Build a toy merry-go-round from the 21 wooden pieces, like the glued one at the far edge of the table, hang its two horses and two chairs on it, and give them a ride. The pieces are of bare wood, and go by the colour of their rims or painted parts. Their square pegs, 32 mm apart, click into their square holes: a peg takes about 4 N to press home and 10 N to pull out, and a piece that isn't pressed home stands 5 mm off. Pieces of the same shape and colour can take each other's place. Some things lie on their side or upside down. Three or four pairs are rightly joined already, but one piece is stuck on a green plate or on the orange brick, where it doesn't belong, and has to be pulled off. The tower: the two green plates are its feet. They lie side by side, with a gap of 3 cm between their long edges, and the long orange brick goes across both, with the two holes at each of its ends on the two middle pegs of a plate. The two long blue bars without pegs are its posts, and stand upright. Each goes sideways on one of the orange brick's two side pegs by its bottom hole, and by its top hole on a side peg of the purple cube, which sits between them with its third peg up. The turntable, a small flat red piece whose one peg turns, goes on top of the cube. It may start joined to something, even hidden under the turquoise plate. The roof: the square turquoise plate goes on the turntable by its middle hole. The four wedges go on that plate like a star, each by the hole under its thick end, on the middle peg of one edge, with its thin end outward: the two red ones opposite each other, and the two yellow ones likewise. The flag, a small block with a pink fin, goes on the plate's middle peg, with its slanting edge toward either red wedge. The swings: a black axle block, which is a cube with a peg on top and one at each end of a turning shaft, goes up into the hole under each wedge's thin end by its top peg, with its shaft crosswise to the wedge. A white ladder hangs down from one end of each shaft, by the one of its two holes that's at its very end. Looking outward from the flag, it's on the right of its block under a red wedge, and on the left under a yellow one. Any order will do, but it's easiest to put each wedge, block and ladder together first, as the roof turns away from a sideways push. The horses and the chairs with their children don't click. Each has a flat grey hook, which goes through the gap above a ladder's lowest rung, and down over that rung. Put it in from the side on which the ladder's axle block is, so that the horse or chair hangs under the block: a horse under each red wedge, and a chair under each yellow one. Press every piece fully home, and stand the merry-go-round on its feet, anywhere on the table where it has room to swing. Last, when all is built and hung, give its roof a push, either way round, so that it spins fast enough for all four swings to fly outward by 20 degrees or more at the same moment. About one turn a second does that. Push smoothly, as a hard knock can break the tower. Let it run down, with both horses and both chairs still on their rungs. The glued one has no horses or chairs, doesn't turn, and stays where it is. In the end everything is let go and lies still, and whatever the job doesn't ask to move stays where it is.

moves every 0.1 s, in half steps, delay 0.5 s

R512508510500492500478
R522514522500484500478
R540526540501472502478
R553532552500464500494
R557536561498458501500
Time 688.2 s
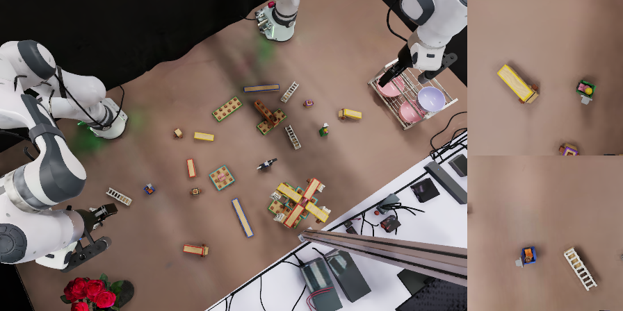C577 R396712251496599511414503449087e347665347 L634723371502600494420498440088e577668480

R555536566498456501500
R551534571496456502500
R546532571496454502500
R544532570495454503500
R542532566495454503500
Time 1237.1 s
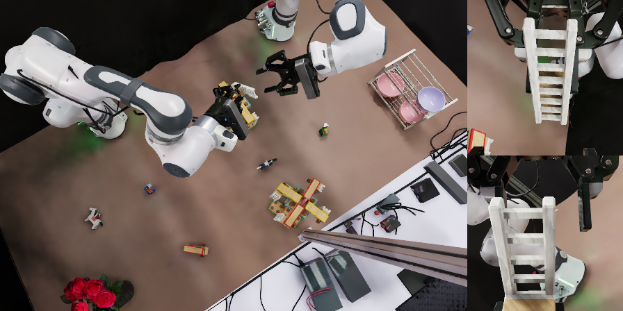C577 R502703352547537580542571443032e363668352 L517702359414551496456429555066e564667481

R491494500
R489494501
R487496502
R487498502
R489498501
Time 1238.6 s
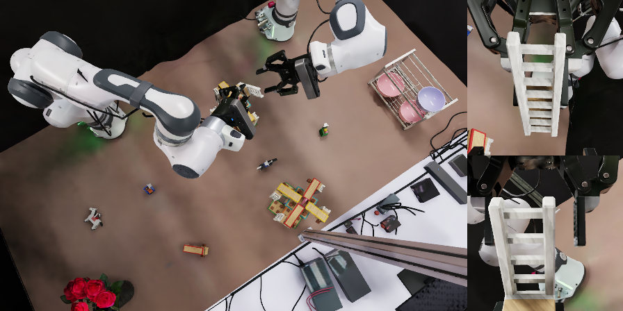C577 R505704353545536581545570444032e367670350 L517702359414551496456429555066e564667481

hold
L487504496
L474508493
L460516491
L447522488
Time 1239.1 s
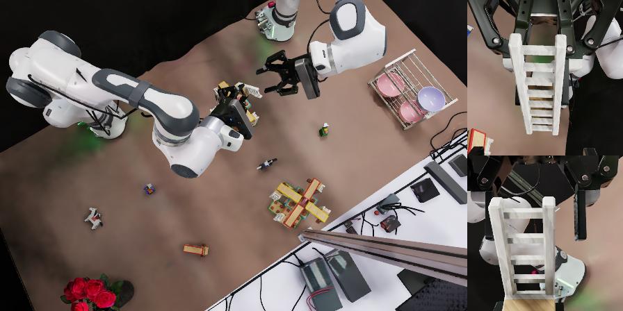C577 R504705353545536581544570444032e367669350 L517702359414551496456429555066e564667480

L443530488
L444534490
L458530492
L463526494
L468522494
L470520493
L468518494
L468518494
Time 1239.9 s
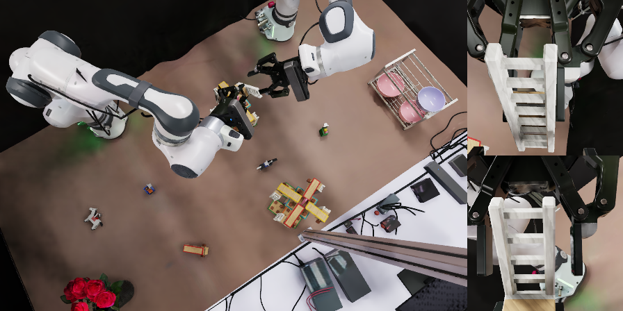C577 R504705353545536581544570444032e367669350 L510704358414551496456430556066e563667480

L472516494
L474516493
L475516495
L477514494
L477512494
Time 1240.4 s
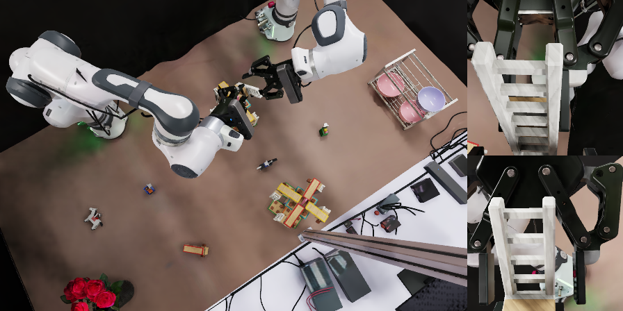C577 R504705353545536581544570444032e367669350 L505707358414552497455430556066e562667480

L481510494
L483508493
L484508495
L486508494
L487506496
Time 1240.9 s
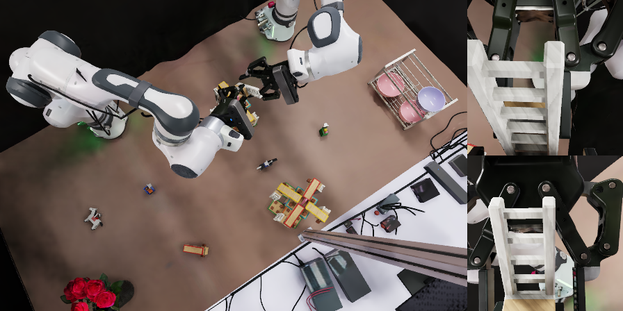C577 R505705353546536581544570444032e367669350 L503709358415552497455430556066e561667480

L489504496
L495502498
hold
hold
hold
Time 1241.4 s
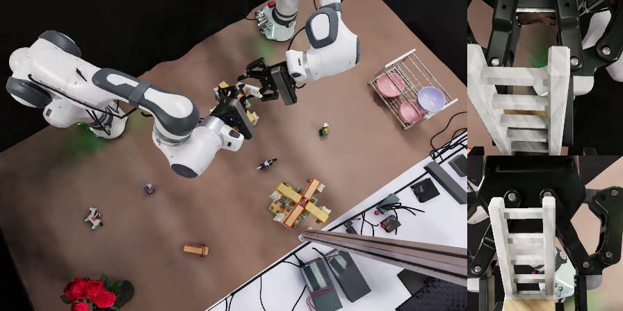C577 R505705353546536581544570444032e367669350 L502710357414551496455430555066e561667480

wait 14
L503498501500500500460
L503498501500500500460
L501498502500500500460
L501498502500500500460
L501500502500500500468
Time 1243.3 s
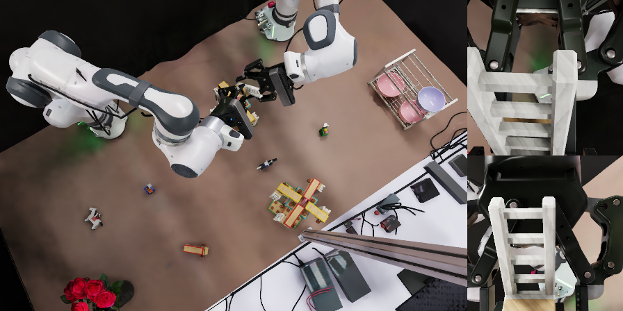C577 R505705353546537581544570444032e367669350 L501710357414551496456429555066e561667479

L501500502500500500469
L501500502500500500469
hold
hold
hold
